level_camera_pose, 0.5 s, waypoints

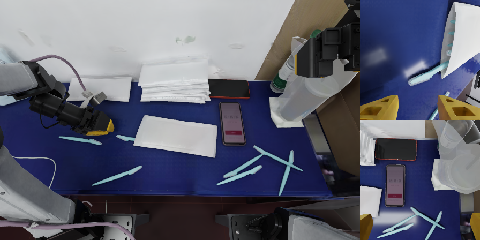R 271 242 230, -1 88 47, 100 0 1, 94. L -233 500 221, 68 73 -10, 72 -69 -11, 36. Camera 541, -1 89 45, 100 1 0
R568560308499588547600500501094 L442625305568573490572431489036

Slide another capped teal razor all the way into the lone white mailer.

L442626304568572488571431489036
